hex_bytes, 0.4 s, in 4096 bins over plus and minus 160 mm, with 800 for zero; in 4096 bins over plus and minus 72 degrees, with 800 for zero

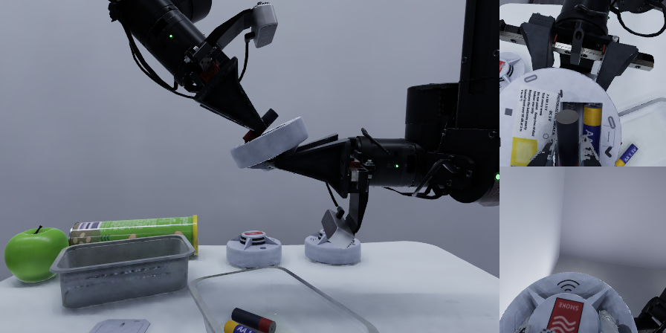R 39 8 390, -99 -3 12, -12 13 -98, 42. L 6 -36 375, 70 71 8, 6 5 -100, 13. Camera 183, 0 4 100, 100 2 0

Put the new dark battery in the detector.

800800800800800800FFF7BE7F282980C802801FFF
